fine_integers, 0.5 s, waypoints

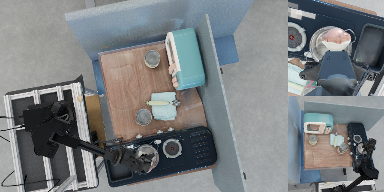R 309 -213 117, 4 -11 -99, -96 -29 -1, 12. Camera 344 -18 964, 1 5 -100, 99 -16 0
30870,-21324,11706,24687,-18330,1485,1211

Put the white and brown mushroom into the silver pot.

31617,-20629,9297,24844,-18091,1453,540
